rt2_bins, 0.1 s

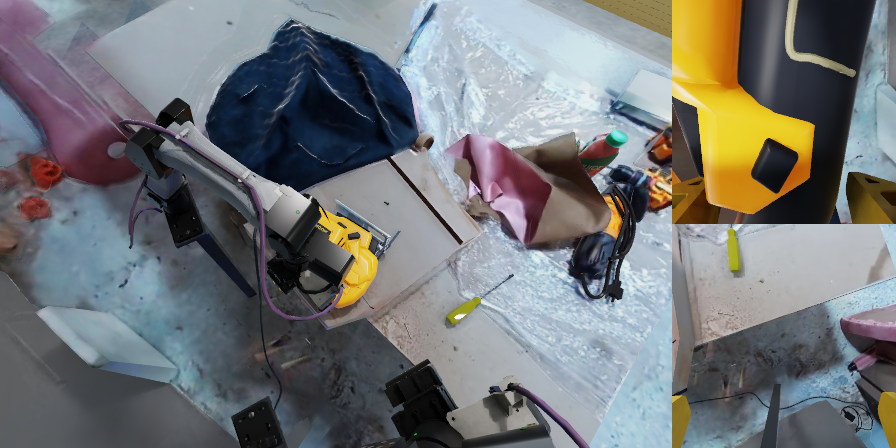R 269 -355 316, 47 0 -88, 1 -100 1, 93. L 201 -27 99, -4 4 -100, -97 -26 3, 58. Camera 164 -263 776, 21 40 -89, 89 -46 0

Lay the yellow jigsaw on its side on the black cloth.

0 128 128 128 128 128 128 0 128 128 125 128 128 128 104
